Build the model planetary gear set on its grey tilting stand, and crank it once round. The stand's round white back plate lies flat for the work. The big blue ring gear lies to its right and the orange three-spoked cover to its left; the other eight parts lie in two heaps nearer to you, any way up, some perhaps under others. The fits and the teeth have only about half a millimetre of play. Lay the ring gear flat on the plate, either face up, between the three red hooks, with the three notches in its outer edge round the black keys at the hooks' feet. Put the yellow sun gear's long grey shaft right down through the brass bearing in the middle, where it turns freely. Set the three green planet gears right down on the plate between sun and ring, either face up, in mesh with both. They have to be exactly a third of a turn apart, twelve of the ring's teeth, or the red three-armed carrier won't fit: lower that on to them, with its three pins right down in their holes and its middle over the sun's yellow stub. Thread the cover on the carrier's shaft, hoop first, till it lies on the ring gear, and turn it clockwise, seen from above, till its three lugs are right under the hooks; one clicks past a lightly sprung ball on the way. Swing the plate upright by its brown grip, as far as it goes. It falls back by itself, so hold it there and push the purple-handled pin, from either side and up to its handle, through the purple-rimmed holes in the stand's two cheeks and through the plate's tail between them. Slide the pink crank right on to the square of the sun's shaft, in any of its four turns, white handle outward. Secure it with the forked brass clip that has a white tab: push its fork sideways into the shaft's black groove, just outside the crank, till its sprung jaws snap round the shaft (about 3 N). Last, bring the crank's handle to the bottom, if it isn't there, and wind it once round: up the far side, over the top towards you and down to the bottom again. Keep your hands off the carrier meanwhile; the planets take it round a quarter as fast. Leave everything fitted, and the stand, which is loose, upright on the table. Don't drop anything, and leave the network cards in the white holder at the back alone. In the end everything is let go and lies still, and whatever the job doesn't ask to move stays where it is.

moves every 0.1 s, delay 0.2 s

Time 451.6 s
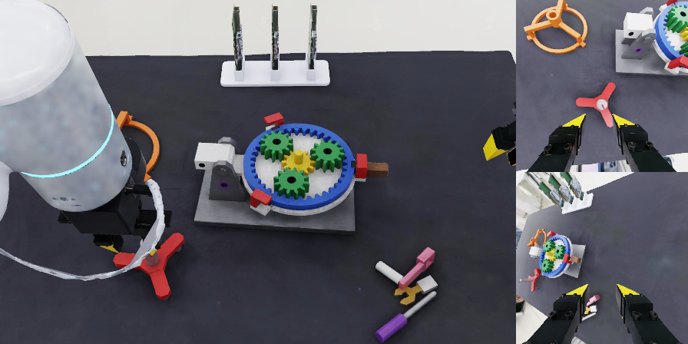C549 R576629370458589519591540512039e648529251 L451645348502598519600499496037e373523260

L502528507
L499524503
L499514501499500500463
L500507501500500500463
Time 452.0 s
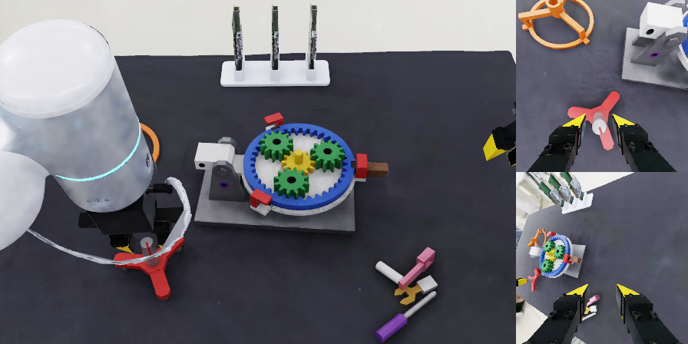C549 R576629370458589519591540512039e648529251 L453654353500598518600500504037e378525268

L500502501500500500478
L500502500500500500481
L500502500500500500481
L500502500499500500481
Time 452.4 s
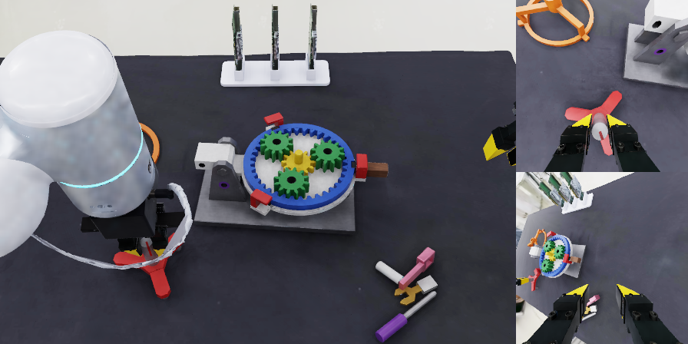C549 R576629370458589519591540512039e648529251 L452656353500598518600500504020e379526270

L500495500
L500488500
L500479500
L502470502
L503477503
L503488504
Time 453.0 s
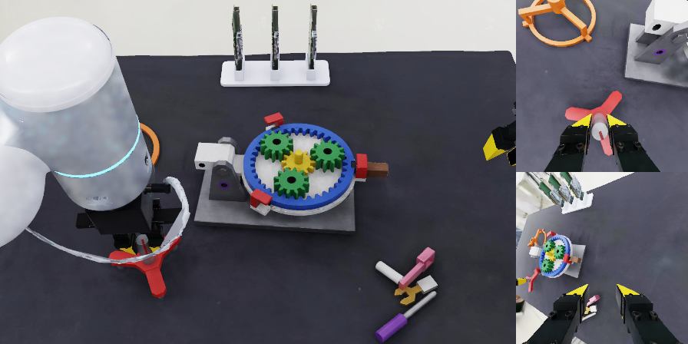C549 R576629370458589519591540512039e648529251 L452652352499599516600501504020e378525268

L501496501
L501498501
L501498501
L501498501
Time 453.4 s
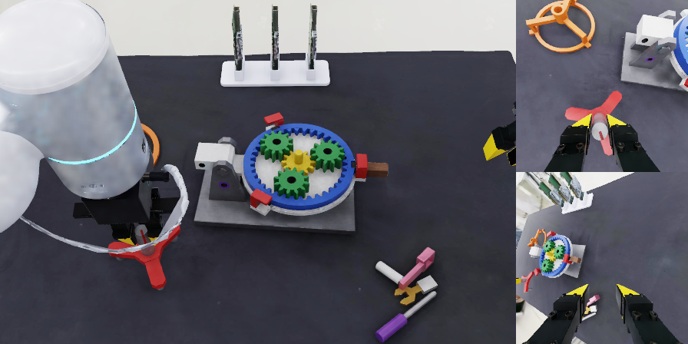C549 R576629370458589519591540512039e648529251 L452648353499599517600500504020e377524266

L501498501
L501498501
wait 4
L517487510500505500490
L534474521501511500490
L547465530502513499490
L550465530501514499490
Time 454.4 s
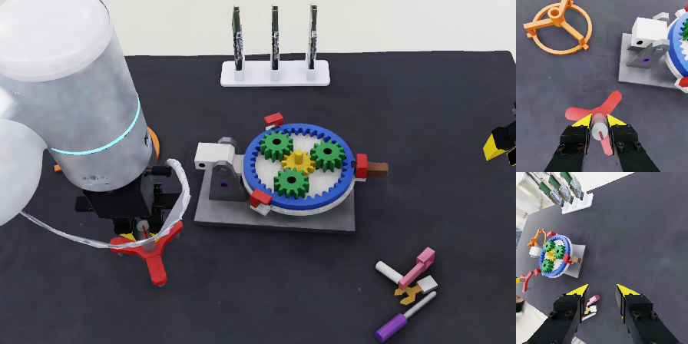C549 R576629370458589519591540512039e648529251 L455645355500599517600500499020e379524267

L548466530501514500490
L548466530501513500490
L549466530501513499490
L550466531501513499490
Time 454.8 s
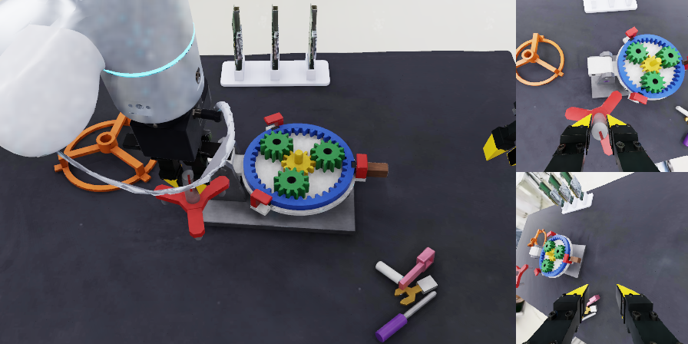C549 R576629370458589519591540512039e648529251 L472632366503599516598500479020e387525273

L544476528501512499490
L540485524501510499490
L536492520500510500490
L524497513500506500490
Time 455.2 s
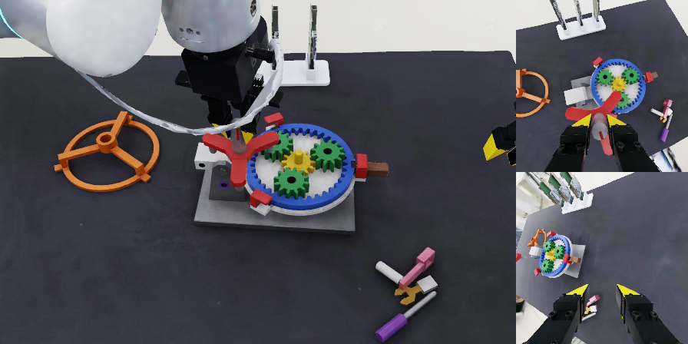C549 R576629370458589519591540512039e648529251 L488620376507598516593499462020e396527281

L525507513501506500490
L525515514500509500490
L525519514499509500490
L520519511499507500490
